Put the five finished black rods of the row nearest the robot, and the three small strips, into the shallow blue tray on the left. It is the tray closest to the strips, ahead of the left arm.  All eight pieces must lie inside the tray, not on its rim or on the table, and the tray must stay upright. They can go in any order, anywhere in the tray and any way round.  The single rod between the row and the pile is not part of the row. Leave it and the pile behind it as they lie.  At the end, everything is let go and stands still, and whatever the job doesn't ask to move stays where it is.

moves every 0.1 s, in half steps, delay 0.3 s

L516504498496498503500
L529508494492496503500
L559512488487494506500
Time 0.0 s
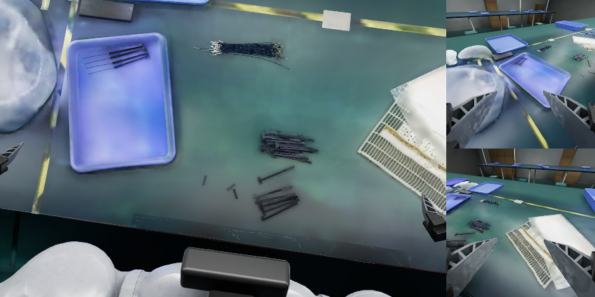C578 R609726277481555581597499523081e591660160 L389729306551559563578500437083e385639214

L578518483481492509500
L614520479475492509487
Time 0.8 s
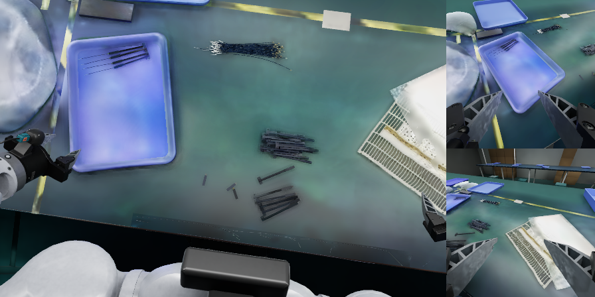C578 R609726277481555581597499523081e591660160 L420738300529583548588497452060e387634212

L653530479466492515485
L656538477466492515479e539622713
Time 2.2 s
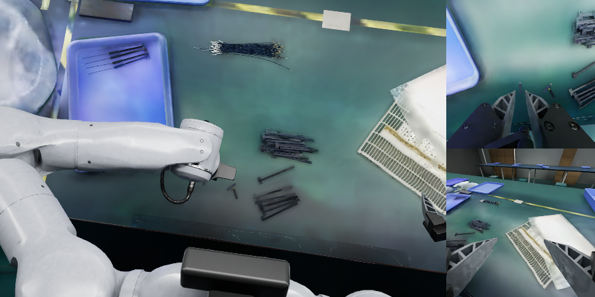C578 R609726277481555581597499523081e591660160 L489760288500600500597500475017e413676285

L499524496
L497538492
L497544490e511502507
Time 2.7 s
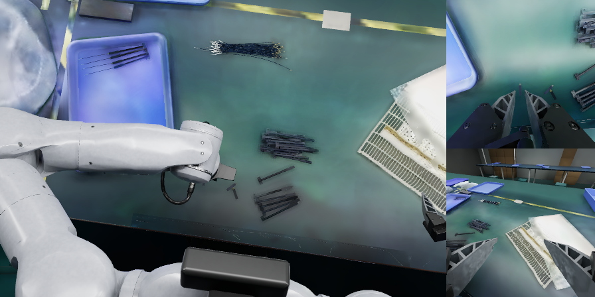C578 R609726277481555581597499523081e591660160 L489763288500600501597500475017e414677285

L500516502
L500512498
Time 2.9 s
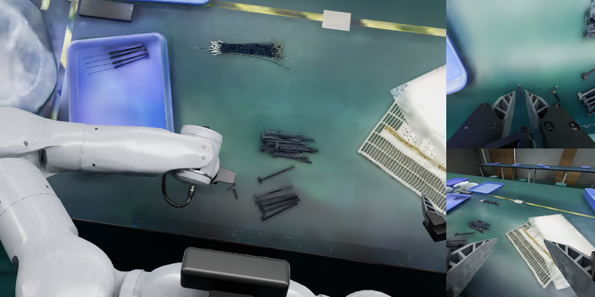C578 R609726277481555581597499523081e591660160 L489768287500600500597500476017e414677286

L500508498
L500508498
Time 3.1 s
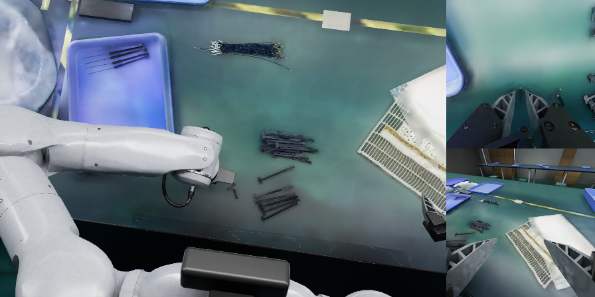C578 R609726277481555581597499523081e591660160 L489770287500600500597500475017e415677286

L500508498498498500483
L500508498498498500483
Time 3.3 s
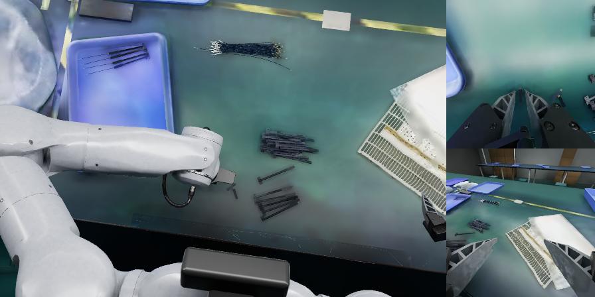C578 R609726277481555581597499523081e591660160 L489770287500600501597500475017e415678286

L500500500500500500494
L500500500
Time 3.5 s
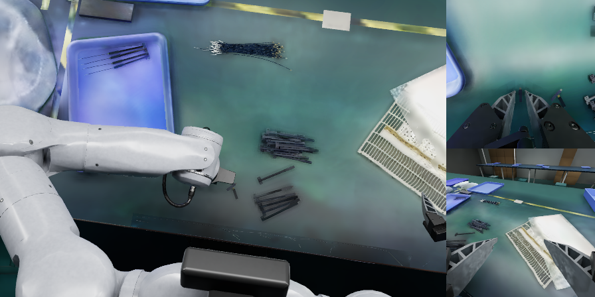C578 R609726277481555581597499523081e591660160 L489770287500600501597500475011e415677286

hold
hold
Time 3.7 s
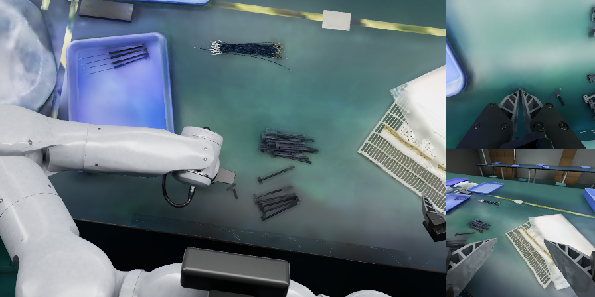C578 R609726277481555581597499523081e591660160 L489769287500600501597500475004e415677286

hold
hold
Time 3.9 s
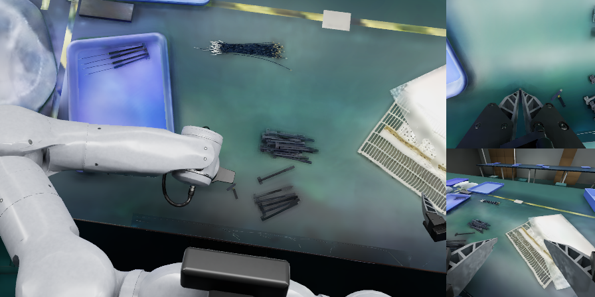C578 R609726277481555581597499523081e591660160 L489769288500600501597500475004e415677286

L500484500
L498468500
L471454526502492500496
L445450544502486500496
L411468571502482500496e435442464
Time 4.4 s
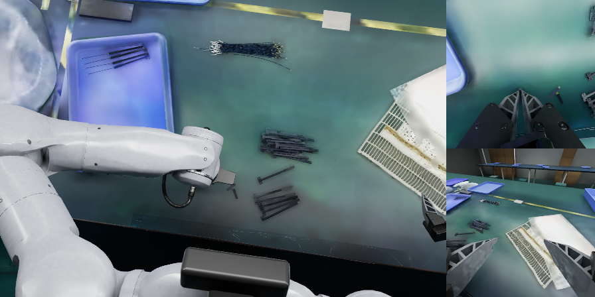C578 R609726277481555581597499523081e591660160 L489767287500600500597500475004e415676286

L392488583500478500496e433446455
L379502589500474502496
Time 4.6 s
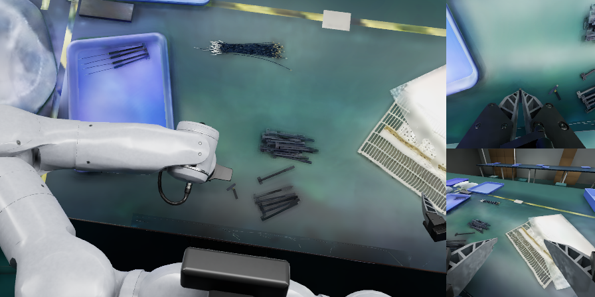C578 R609726277481555581597499523081e591660160 L486763289500600500598500478004e411673285

L384508584502476502496
L414528562502478502496
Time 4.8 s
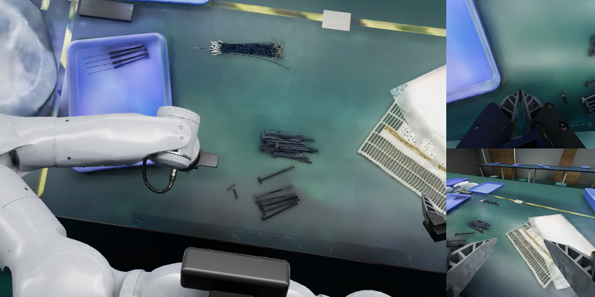C578 R609726277481555581597499523081e591660160 L477760296501600500599499484004e405668281

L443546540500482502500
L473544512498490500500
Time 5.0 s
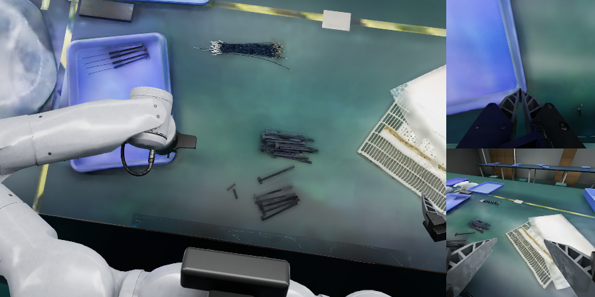C578 R609726277481555581597499523081e591660160 L466761304501600499600499492002e399665276

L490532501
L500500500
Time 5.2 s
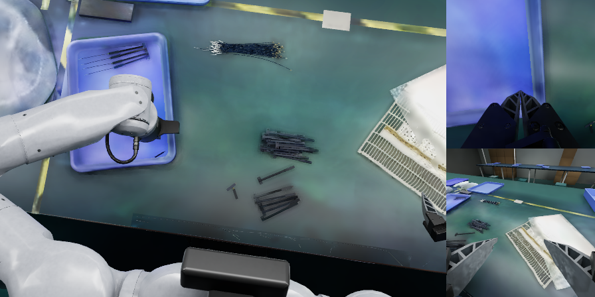C578 R609726277481555581597499523081e591660160 L458764311500600501600500499000e397664274

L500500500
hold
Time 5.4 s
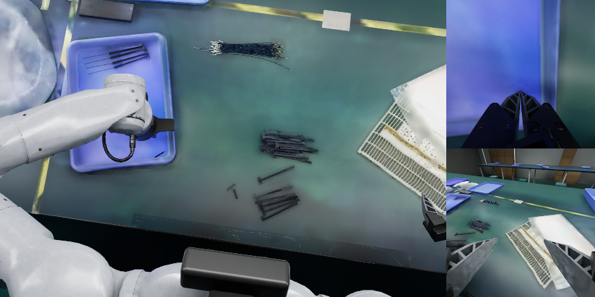C578 R609726277481555581597499523081e591660160 L456768312500600500600500502000e398665274

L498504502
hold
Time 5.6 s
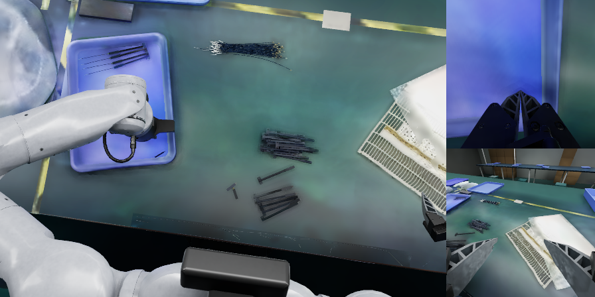C578 R609726277481555581597499523081e591660160 L456768311500600500600500502000e398666274

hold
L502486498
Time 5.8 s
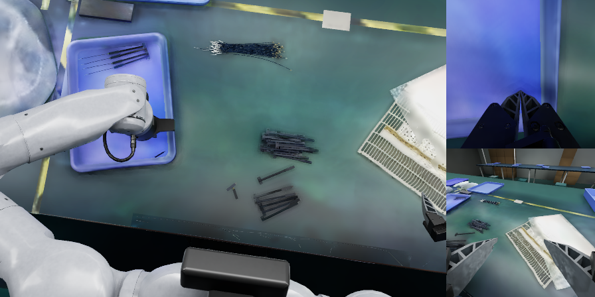C578 R609726277481555581597499523081e591660160 L456768312500600500600500503000e398666274

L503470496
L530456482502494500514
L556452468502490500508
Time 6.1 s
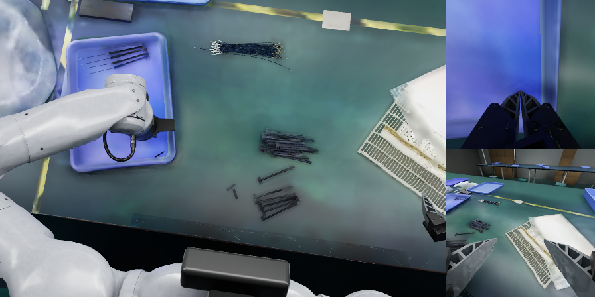C578 R609726277481555581597499523081e591660160 L456768311500600500600500503000e398665274

L591470445500490498507
L614488434502488498500
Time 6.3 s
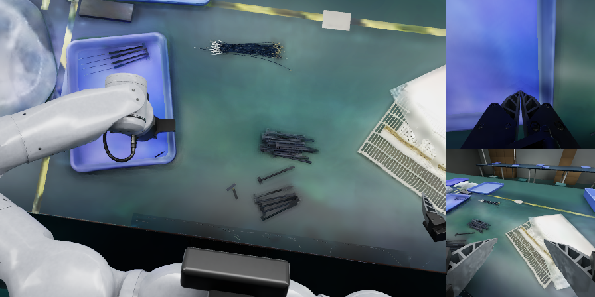C578 R609726277481555581597499523081e591660160 L457764310500600500600500504002e398665274

L624498419500488498507
L626500416498486498506
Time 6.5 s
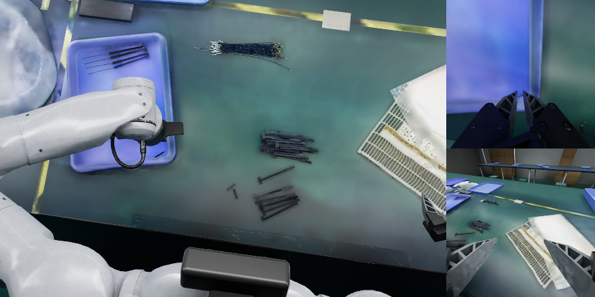C578 R609726277481555581597499523081e591660160 L464760306500600500600500509009e399665276

L622508419498486498500
L619516421498488498500e608536556
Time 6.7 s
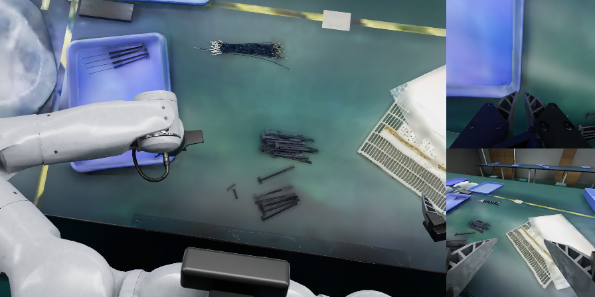C578 R609726277481555581597499523081e591660160 L475759300500600501599500516011e404668280

L592526437498492500500e597526543
L567530457500494500500
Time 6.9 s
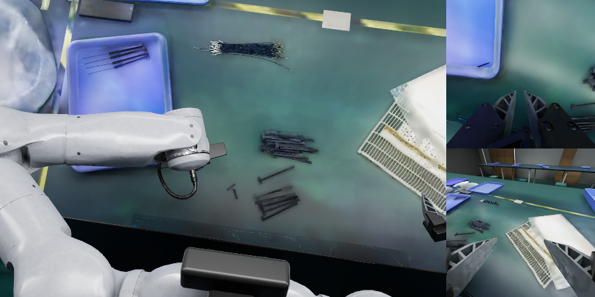C578 R609726277481555581597499523081e591660160 L487760292500600501597500522015e412672286

L541524474
L524518481
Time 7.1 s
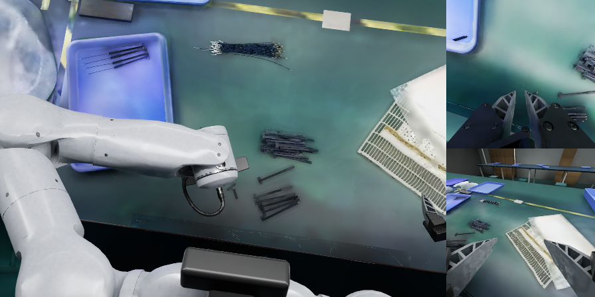C578 R609726277481555581597499523081e591660160 L499762284500600500596500527016e422676291

L509510495
L504504497e511494507
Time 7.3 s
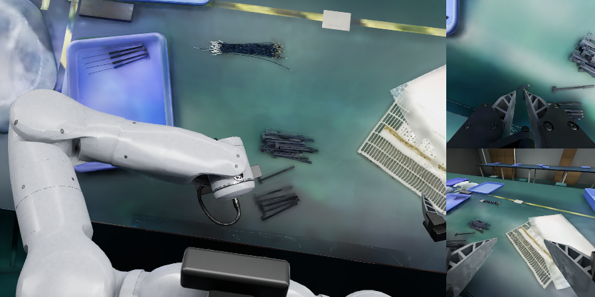C578 R609726277481555581597499523081e591660160 L505764281500600500595500530016e429678293

Le507492505
hold
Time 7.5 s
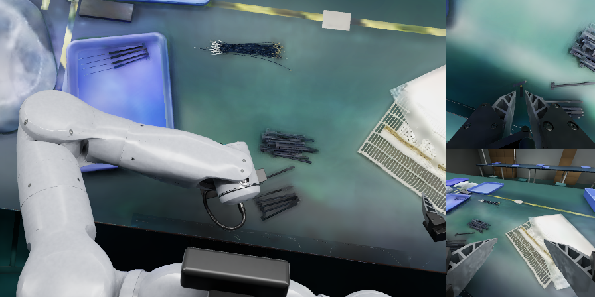C578 R609726277481555581597499523081e591660160 L507766279500600500595500530016e431680293

hold
hold
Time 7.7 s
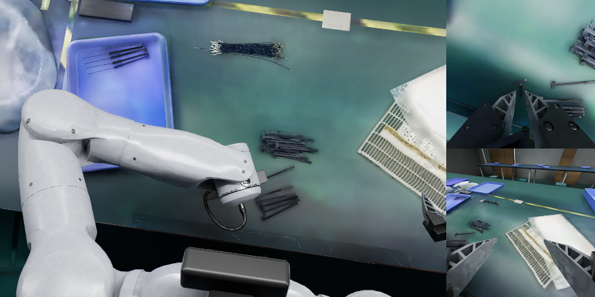C578 R609726277481555581597499523081e591660160 L507766279501600500595500530016e432679294

hold
hold
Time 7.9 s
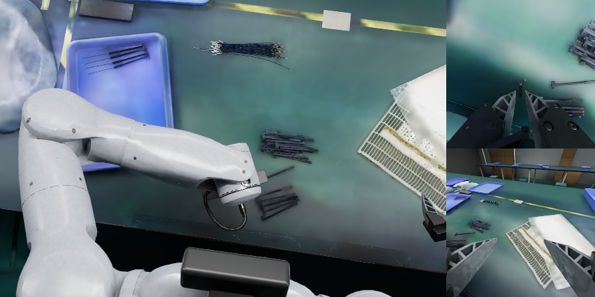C578 R609726277481555581597499523081e591660160 L507766279501600500595500530016e432679294

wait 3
L500512500500498500500
L500524500500496500500
L499524496
L499516496
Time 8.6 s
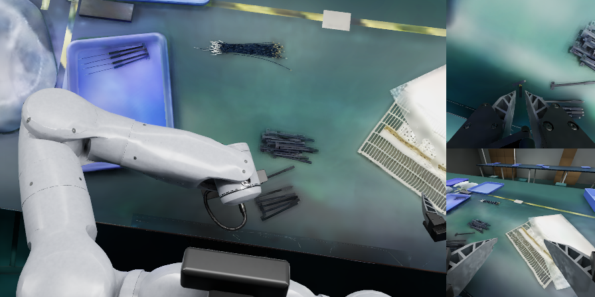C578 R609726277481555581597499523081e591660160 L507766279500600500595499530016e432679294

L502506498
L499502496
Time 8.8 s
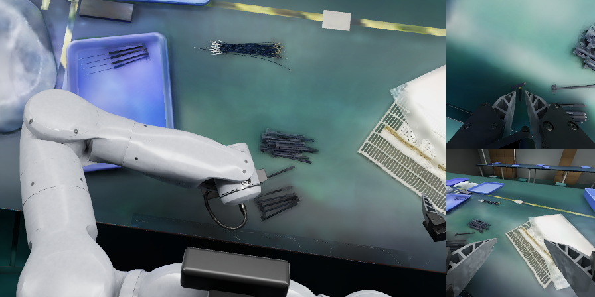C578 R609726277481555581597499523081e591660160 L507769280500600500595499531016e432680294

L499502496500500500484
L499502496500500500484
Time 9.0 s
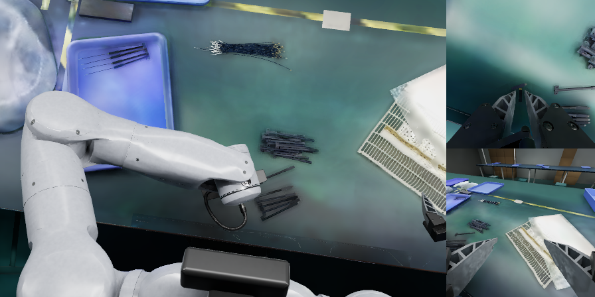C578 R609726277481555581597499523081e591660160 L507770279500600500595500532016e433681293

hold
hold
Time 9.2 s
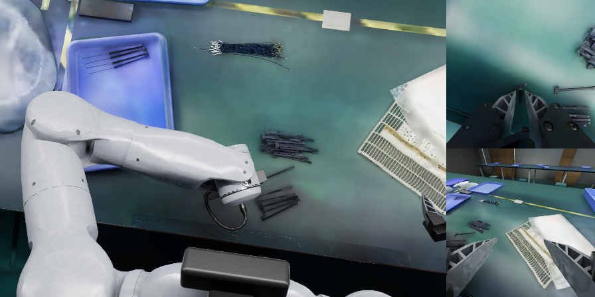C578 R609726277481555581597499523081e591660160 L507770279500600500595500532010e433681293

hold
hold
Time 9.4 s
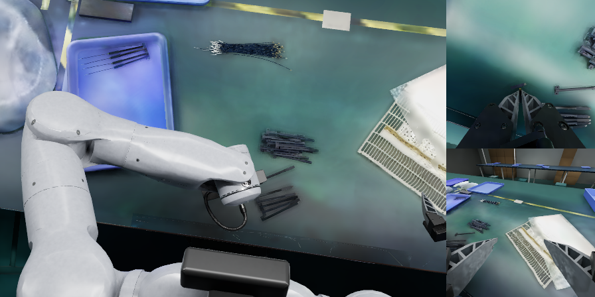C578 R609726277481555581597499523081e591660160 L507770279500600501595500532004e433681293

L500486498
L500472500
L482454519500508500496
L462442533502514500496
L427458558504520499496
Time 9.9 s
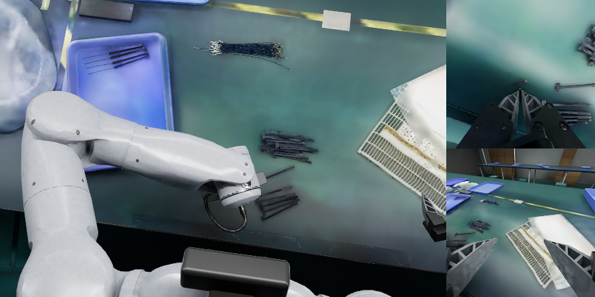C578 R609726277481555581597499523081e591660160 L507769278500600500595500531004e432680293

L403476572502526500496
L384492580502526502496
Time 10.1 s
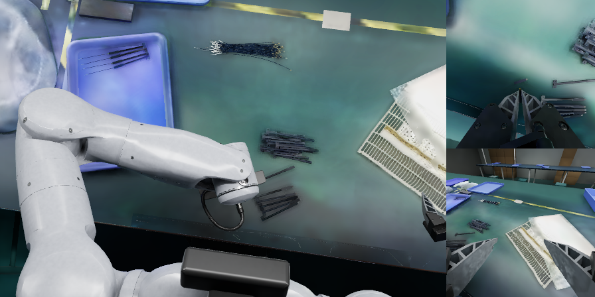C578 R609726277481555581597499523081e591660160 L504764279500600499596500527004e429677294

L384496580504530501496
L382496581502530502496e425448452
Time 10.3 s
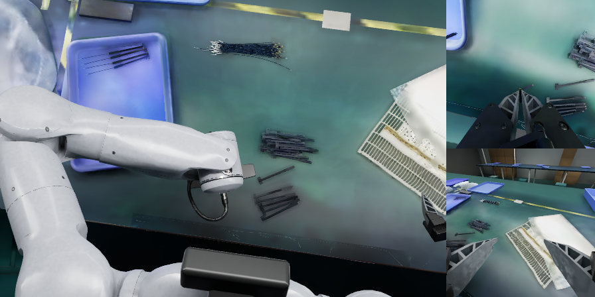C578 R609726277481555581597499523081e591660160 L497760284501600499599499517004e422672292

L382496581502530502496
L386502580504528501496
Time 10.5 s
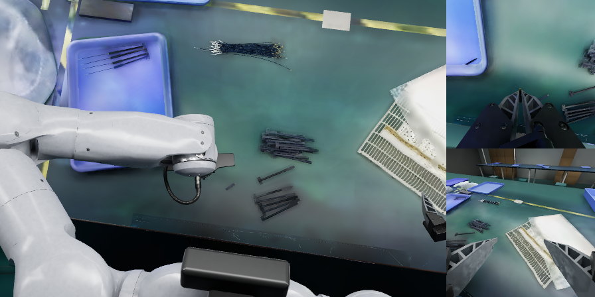C578 R609726277481555581597499523081e591660160 L486760291501600499600499504004e412667288

L393510571502524502496
L424528551502518502496
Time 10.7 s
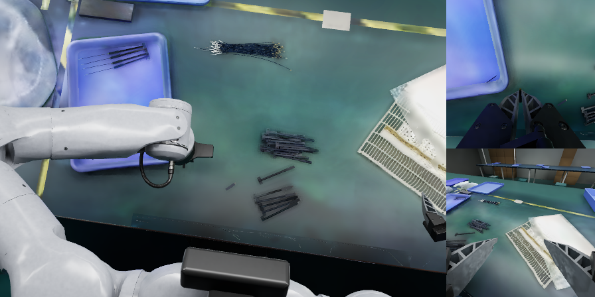C578 R609726277481555581597499523081e591660160 L475760299501600499600499491004e405662283

L452542533502514502496
L479538509498508500496
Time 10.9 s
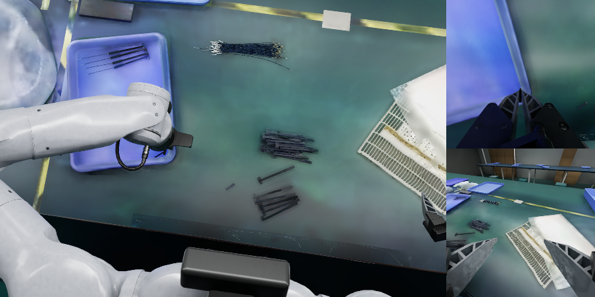C578 R609726277481555581597499523081e591660160 L464761306501600500598499479004e400660279

L492526501
L498512502500502500514
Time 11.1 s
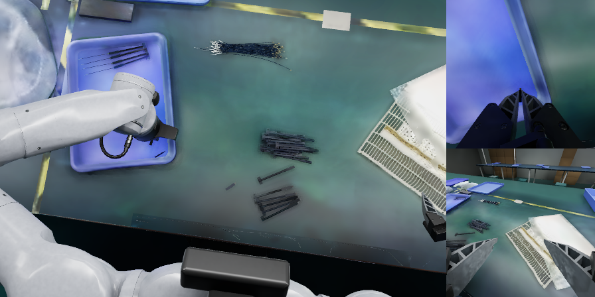C578 R609726277481555581597499523081e591660160 L457764311501600501596500472004e399659277

L498504502500500502512
L499500504500500502509
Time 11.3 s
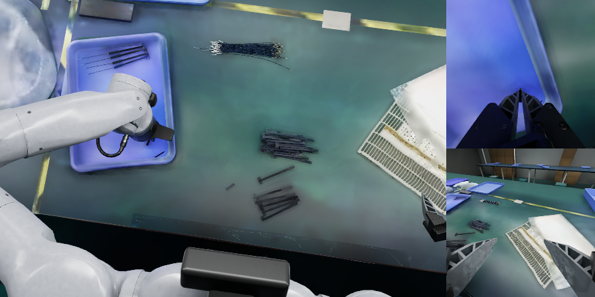C578 R609726277481555581597499523081e591660160 L456768311500600500596499471004e399661277

hold
hold
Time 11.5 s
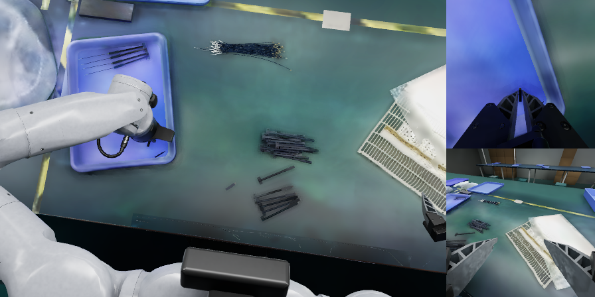C578 R609726277481555581597499523081e591660160 L455769311500600500595500470011e399661277

hold
hold
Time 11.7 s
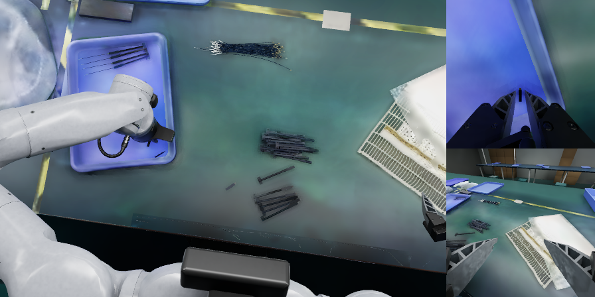C578 R609726277481555581597499523081e591660160 L456769311500600500595500470016e400661278

L500484502
L502468500502502500500
L529454488502512498500
L551448475502520498500
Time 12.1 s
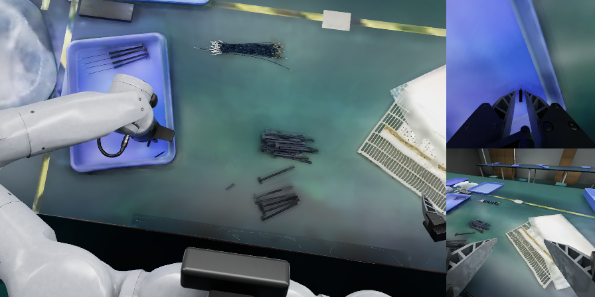C578 R609726277481555581597499523081e591660160 L455769311500600499595500470016e399661277

L589464456502530500500
L613484440500536500500
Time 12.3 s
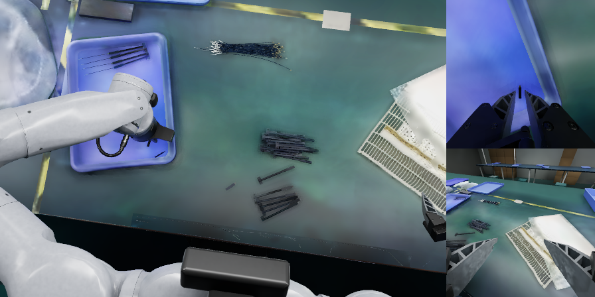C578 R609726277481555581597499523081e591660160 L456765310500600500595500468016e399660277

L626496431500542498500
L624500429500544498500
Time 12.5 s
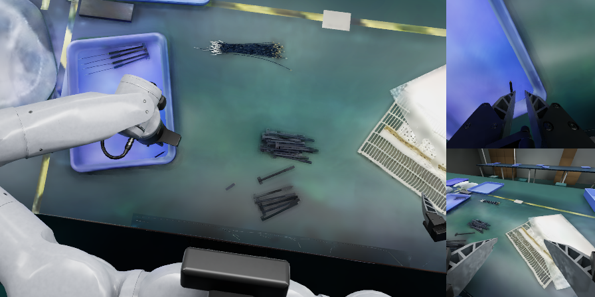C578 R609726277481555581597499523081e591660160 L462761307499600500592501461016e400659279

L620508431500544498500
L614516434498540500500
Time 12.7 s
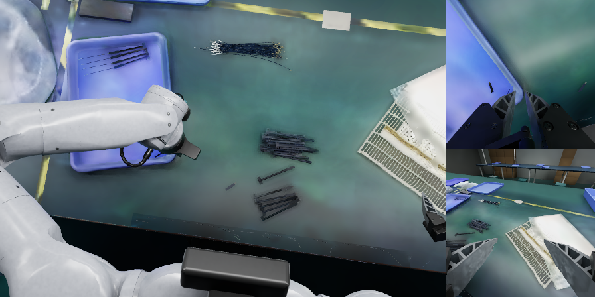C578 R609726277481555581597499523081e591660160 L474760301499600501586501449016e407660285

L588526448500532500500
L569530460500526498500
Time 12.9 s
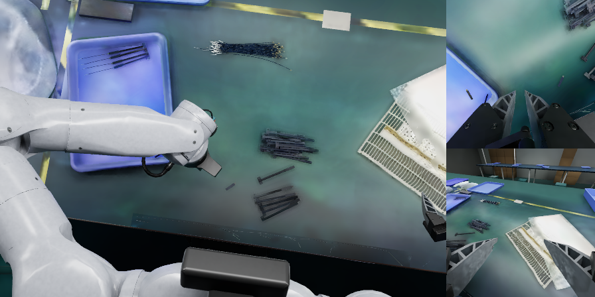C578 R609726277481555581597499523081e591660160 L486760294500600501577501436016e416662291

L541524474498514500500e550514513
L524516483498506500500e533506508
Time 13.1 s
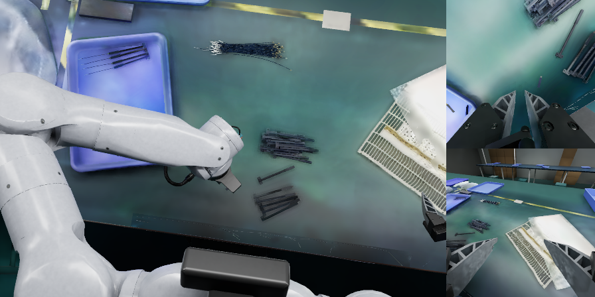C578 R609726277481555581597499523081e591660160 L497762288500600501567501426016e426665296

L509508495
hold
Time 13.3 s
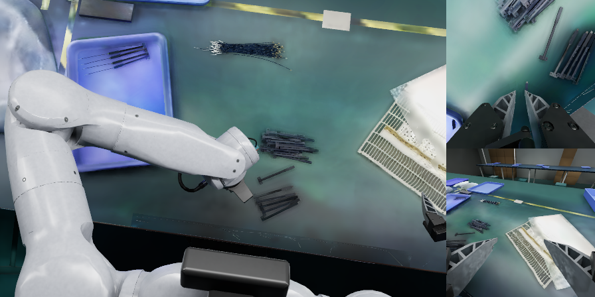C578 R609726277481555581597499523081e591660160 L503765285500600500561500421016e432668298

hold
hold
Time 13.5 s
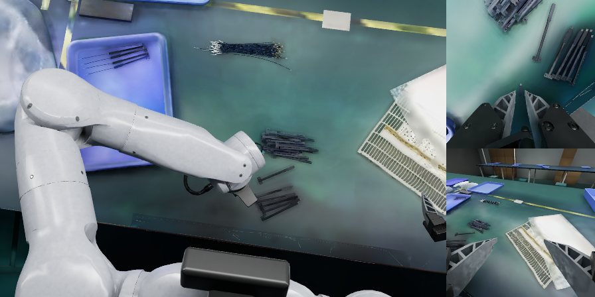C578 R609726277481555581597499523081e591660160 L504766283500600500560500420016e435668298

L500514500500504500500
L498526500500506500500
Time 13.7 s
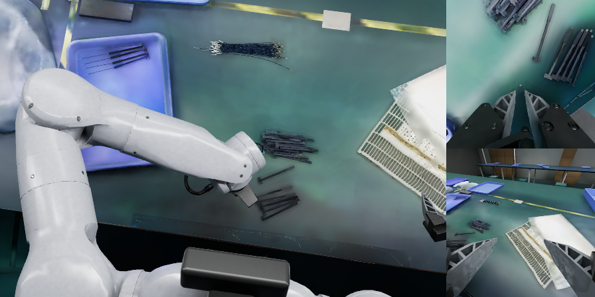C578 R609726277481555581597499523081e591660160 L505766283500600500560500420016e435668298

L496522499
L498514498
L500506500
